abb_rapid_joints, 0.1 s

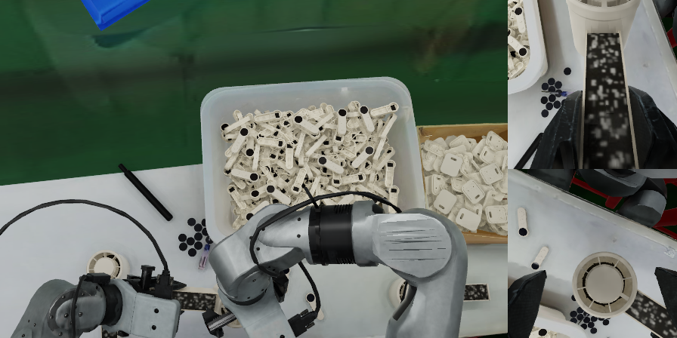R joints -109 -37 93 -13 21 -35 70, 136 -2 165, -32 0 -95, -38 92 13, 80. L joints -7 80 -4 -45 -26 20 -64, 167 94 140, 1 -65 -76, -95 24 -22, 27. Camera 149 -11 867, 26 -2 -97, -10 -100 0
T_ROB_R: MoveAbsJ [-109.3,-36.8,93.1,-12.5,20.6,-35.0,70.0], vmax, fine, tool0;
T_ROB_R: g_MoveTo 80.2;
T_ROB_L: MoveAbsJ [-7.1,80.1,-3.6,-45.1,-26.3,20.3,-64.4], vmax, fine, tool0;
T_ROB_L: g_MoveTo 26.8;

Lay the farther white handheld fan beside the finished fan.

T_ROB_R: MoveAbsJ [-109.0,-37.2,93.2,-12.4,20.4,-35.3,69.7], vmax, fine, tool0;
T_ROB_R: g_MoveTo 81.2;
T_ROB_L: MoveAbsJ [-6.3,79.6,-2.7,-44.6,-26.5,20.2,-63.6], vmax, fine, tool0;
T_ROB_L: g_MoveTo 12.1;
